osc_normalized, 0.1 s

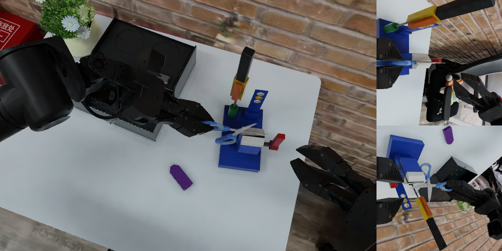R 412 -122 194, 44 81 -39, 61 5 79, 26. L 418 75 165, 20 -80 -56, -97 -24 0, 9. Camera 174 15 771, 35 14 -93, 38 -93 0

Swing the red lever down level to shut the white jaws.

[0.009, -0.032, -0.026, 0.177, 0.231, -0.151, 0.50, 0.000, 0.000, 0.000, 0.000, 0.005, 0.000, 1.00]
